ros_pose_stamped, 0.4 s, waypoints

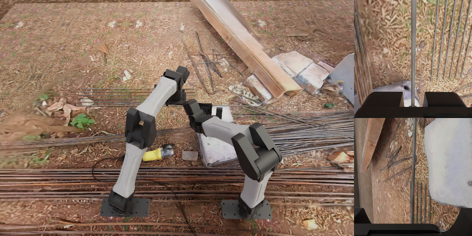R 452 -45 188, 79 -23 -57, -58 -1 -81, 46. L 477 3 183, 22 1 -98, 98 0 22, 3. Camera -84 17 959, 52 2 -85, 2 -100 -2
right_pose: {position: {x: 0.4518, y: -0.0448, z: 0.1881}, orientation: {x: -0.590, y: 0.659, z: -0.396, w: 0.245}}
right_gripper: {position: 0.0455}
left_pose: {position: {x: 0.4771, y: 0.0029, z: 0.1834}, orientation: {x: 0.703, y: 0.703, z: 0.080, w: 0.074}}
left_gripper: {position: 0.0035}

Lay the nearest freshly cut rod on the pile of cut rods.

right_pose: {position: {x: 0.4518, y: -0.0448, z: 0.1883}, orientation: {x: -0.590, y: 0.659, z: -0.396, w: 0.246}}
right_gripper: {position: 0.0453}
left_pose: {position: {x: 0.4772, y: 0.0031, z: 0.1771}, orientation: {x: 0.704, y: 0.703, z: 0.076, w: 0.069}}
left_gripper: {position: 0.0000}
